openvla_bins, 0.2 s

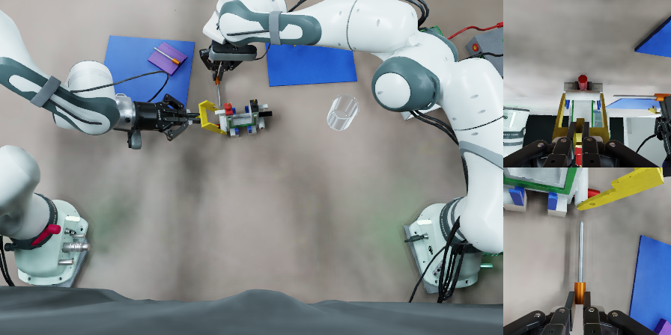R -101 -275 1239, -24 57 79, -95 4 -32, 12. L -155 -135 1146, 89 -2 46, -17 -94 30, 10. Camera 1146, 1 -29 -96

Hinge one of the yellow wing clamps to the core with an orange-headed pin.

127 131 127 128 128 127 0 130 128 131 128 128 128 0
